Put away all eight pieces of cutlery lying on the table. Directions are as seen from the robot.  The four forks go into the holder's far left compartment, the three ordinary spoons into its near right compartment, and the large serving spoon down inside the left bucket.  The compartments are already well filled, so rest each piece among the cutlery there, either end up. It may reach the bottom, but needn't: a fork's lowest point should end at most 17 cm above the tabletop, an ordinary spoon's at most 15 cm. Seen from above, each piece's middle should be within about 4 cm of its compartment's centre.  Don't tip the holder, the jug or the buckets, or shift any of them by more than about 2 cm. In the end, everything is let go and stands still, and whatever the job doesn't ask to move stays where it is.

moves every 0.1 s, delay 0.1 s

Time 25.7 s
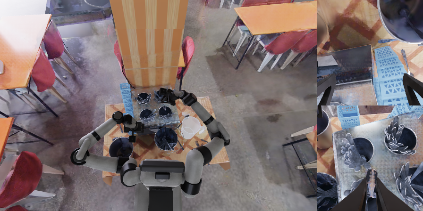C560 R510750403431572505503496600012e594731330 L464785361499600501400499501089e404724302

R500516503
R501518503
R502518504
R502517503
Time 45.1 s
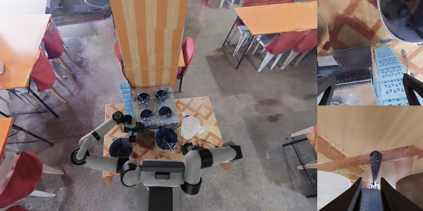C560 R557843352476585547411501454024e604723310 L464785361499600501400499501089e404724302

R497500501
R497500501
R498500500
R498499501
R498499501
R498499501
R498499501
R498499501
R498499501
hold
R498504500500499500500
R497508499
R497511497500499500500
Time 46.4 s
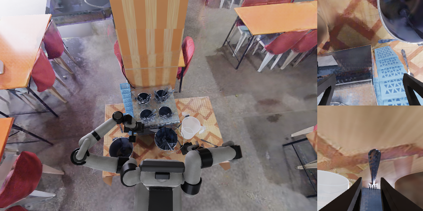C560 R556843353475585547412500453024e604724310 L464785361499600501400499501089e404724302

R498512495
R500511497
R500509498
R500507500
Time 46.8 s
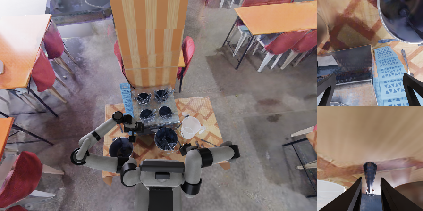C560 R555847352475585546412500452024e603727311 L464785361499600501400499501089e404724302

R500506499
R500505499
R501504499
R501502499500499500475
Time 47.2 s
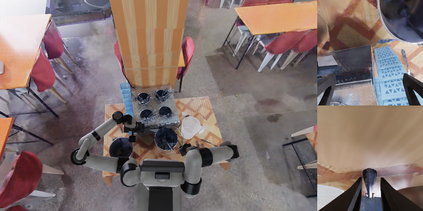C560 R555849352475585547412500452024e603729312 L464785361499600501400499501089e404724302

R501502499500499500475e497499504
R503502500500500499487e497499504
R503502500499501499487
R503502500499501499487
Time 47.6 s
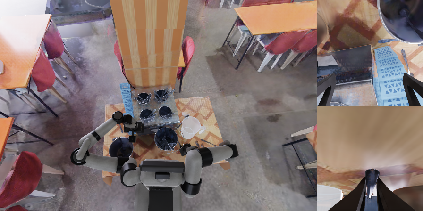C560 R554849352473584547413500451014e602729313 L464785361499600501400499501089e404724302

R503496499
R503490499
R502484500
R504484501
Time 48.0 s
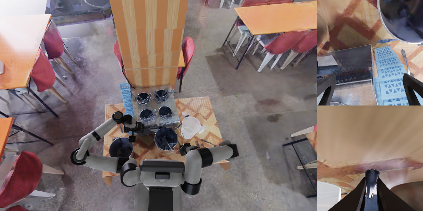C560 R553847352472584546413499450014e602727313 L464785361499600501400499501089e404724302

R506485502
R506490501
R505495501
R504499501
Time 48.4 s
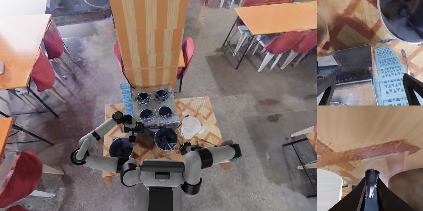C560 R553842352472584546413499450014e603723311 L464785361499600501400499501089e404724302

R504499500
R504499500
R504499500
R504500500
R504500500
R504500500
R504500500
R504500500
R503500500
R502500500
hold
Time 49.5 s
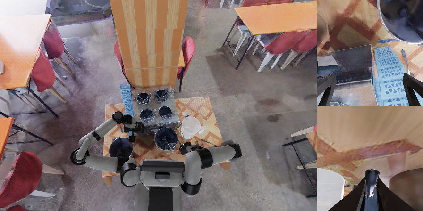C560 R554842352473585546413500451014e604723311 L464785361499600501400499501089e404724302

hold
R504499495500502502490
R507499490501504504490
R508501484500505506490
R506503481499504506490
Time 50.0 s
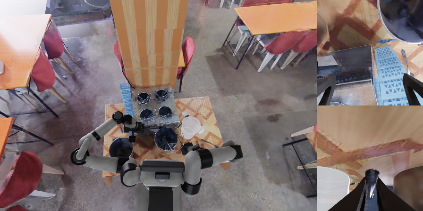C560 R556841351474583549411498455014e605722309 L464785361499600501400499501089e404724302

R504502480499503506490
R503501484500503506490
R502500483500503506490
R503499482500503506490
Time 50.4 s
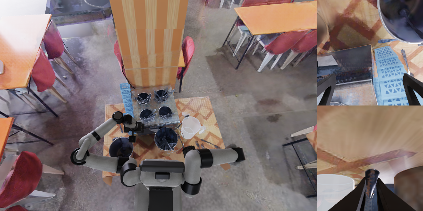C560 R559841346471581551408492461014e606723306 L464785361499600501400499501089e404724302

R504498481500503506490
R503497482500504507490
R502497482500504507490
R502498484500503506490
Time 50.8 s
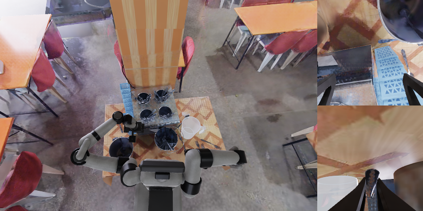C560 R561840341468577555407486466014e608723302 L464785361499600501400499501089e404724302

R502497484500503505490
R502495484500503506490
R502494482500504507490
R502494482501505507490e506501486
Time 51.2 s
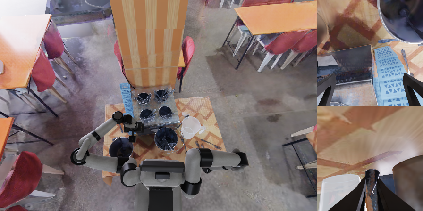C560 R563838337466574558407480471014e609722299 L464785361499600501400499501089e404724302

R502494482501505507490e505502486
R501496486500502505490
R501494489500502504490
R499490490502504506490
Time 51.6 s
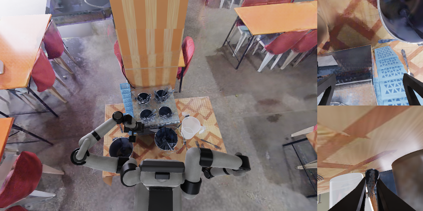C560 R564835331465571561406474476014e611722295 L464785361499600501400499501089e404724302

R500489487502505507490
R501491483501505507490
R500491486501505506490
R498489489502505506490
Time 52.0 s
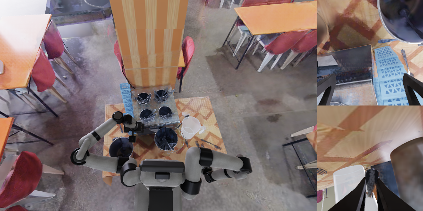C560 R565831328464566566407468482014e611722292 L464785361499600501400499501089e404724302

R497487491502505507490
R497486491502505507490
R498486491502505507490
R497488491502504506490
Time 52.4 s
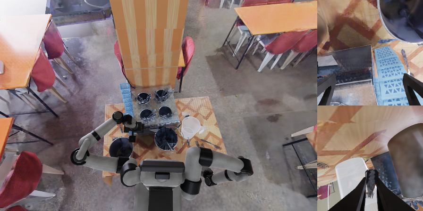C560 R565825326464560572409461487014e612721290 L464785361499600501400499501089e404724302

R495488495502504506490
R493486498503504506490
R492485499503504506490e503500492
R493487497503503506490e503500492
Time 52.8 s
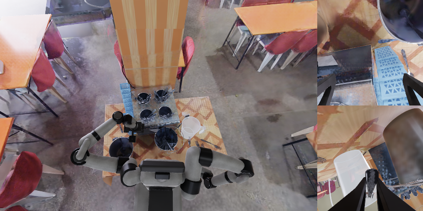C560 R564820326465554576411455491014e612721289 L464785361499600501400499501089e404724302

R493487497503503506490
R494490496502502505490
R492489501502502505490
R492489502502503505490
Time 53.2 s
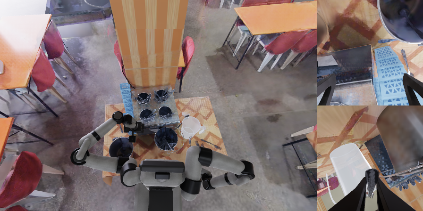C560 R562815327465549580414450493014e613721287 L464785361499600501400499501089e404724302

R491488504502503506490
R491488503502503506490
R492488504503503505490
R492488504503503505490
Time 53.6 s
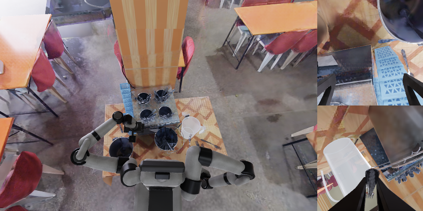C560 R559811330466544583417445495014e613720286 L464785361499600501400499501089e404724302

R492491503502502504490
R494495500501501503490
R496498498
R497500497
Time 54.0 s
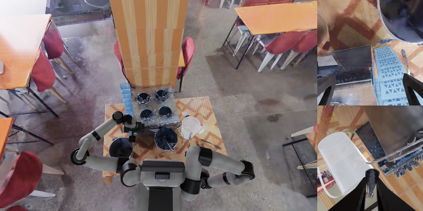C560 R558808331467540586418442496014e613721286 L464785361499600501400499501089e404724302

R497500498
R497500498
R498500498
R498499498
R498500498
R497500498
R497500498
R498500498
R498500498
R498500498
R495496502500501502490
R492492505501502504490
R491490508502503505490
R492491509502503505490
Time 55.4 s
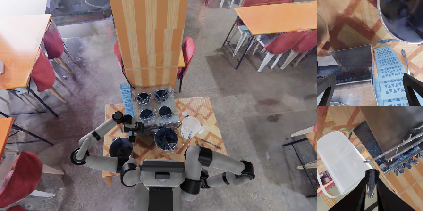C560 R556806332468539586420440498014e613721286 L464785361499600501400499501089e404724302

R490490509502502505490
R490489510502502504490
R490489511502502504490
R491490510502502504490
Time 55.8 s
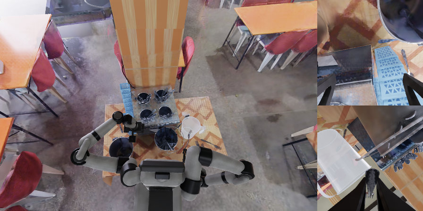C560 R553802335469536588424435499014e613722287 L464785361499600501400499501089e404724302

R492490511502503504490
R493491512502503504490
R491490513502502504490
R491490513502502504490
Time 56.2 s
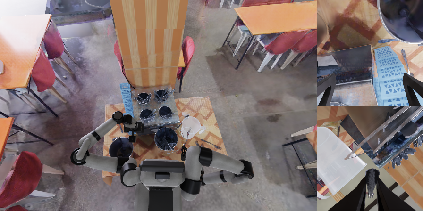C560 R550799339471533590427432501014e612723288 L464785361499600501400499501089e404724302

R491490512502502504490
R492491512502502504490
R492491512502503504490
R492490512502503504490
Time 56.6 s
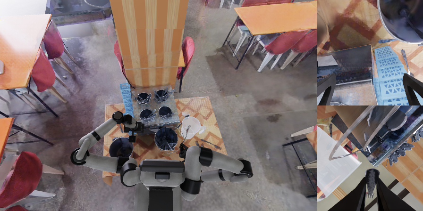C560 R548796343472530591430428502014e612724289 L464785361499600501400499501089e404724302

R490490512502502504490
R491490513501501504490
R491491513501502504490
R491491512501501504490
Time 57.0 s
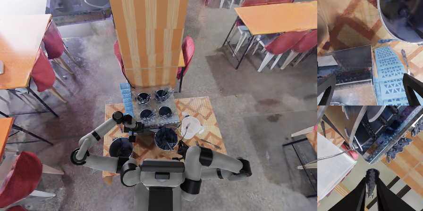C560 R545793348474527593434425503014e612726290 L464785361499600501400499501089e404724302

R490492511501501504490
R491490513502502504490
R490491512501502504490
R490491512501501504490
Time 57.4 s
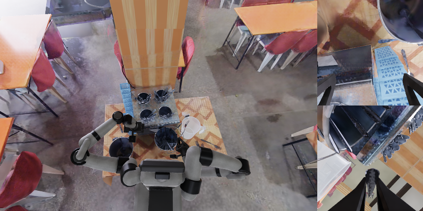C560 R542790352475525593438422504013e612727292 L464785361499600501400499501089e404724302

R491491512501501504490
R491491512501501504490
R490491512500501504490
R490492512500501503490
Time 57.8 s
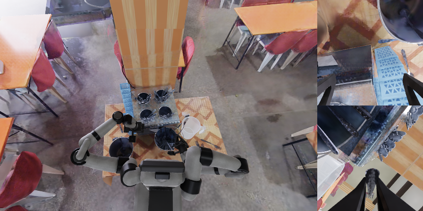C560 R540787357476523594442419505013e611729293 L464785361499600501400499501089e404724302

R490492512500501503490
R490491512501501504490
R490491512501501504490e495504512
R490492511500501504490e495503513
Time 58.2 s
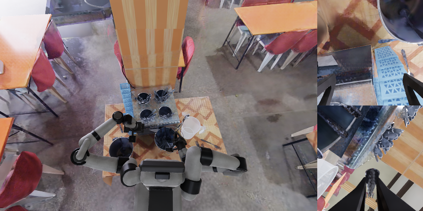C560 R537784361477522595446416507013e610731296 L464785361499600501400499501089e404724302

R490491511500501503490
R491492511500501503490
R491492512500501503490
R490491513500501504490
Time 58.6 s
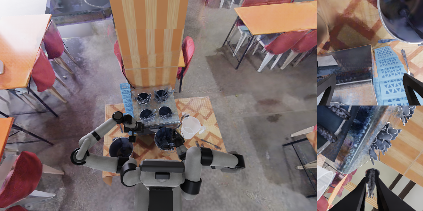C560 R533782365478523595449414508013e609732299 L464785361499600501400499501089e404724302

R490491512500501504490
R489491511500501504490
R489492511500501503490
R490491511500501503490
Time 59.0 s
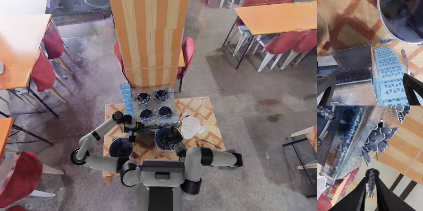C560 R530779370479522595453412510013e608734302 L464785361499600501400499501089e404724302

R491491512500501503490
R491491512499501504490
R490491512499501504490
R489491511499501504490e493501513
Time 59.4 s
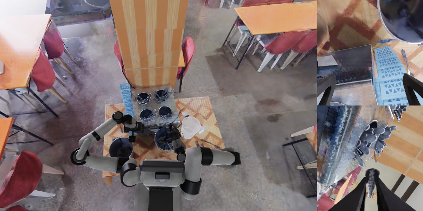C560 R528777375480523595457411512013e606735305 L464785361499600501400499501089e404724302

R489492511500501503490e492501513
R489489512501500503490
R490493511499501503490
R491492511499501503490
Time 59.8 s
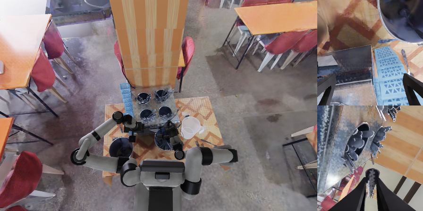C560 R524774379480523595461409514014e604736309 L464785361499600501400499501089e404724302

R489493510499500503490
R490492511499501503490
R489492511498501503490
R489491511498500503490
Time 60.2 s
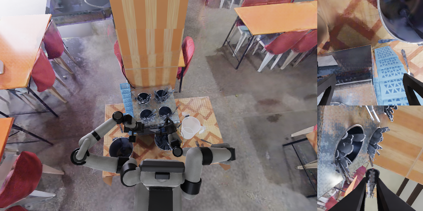C560 R521772383481525595465408517014e602738312 L464785361499600501400499501089e404724302

R490491512499500503490
R489492511499501503490
R488492510499500503490
R489492510499500503490
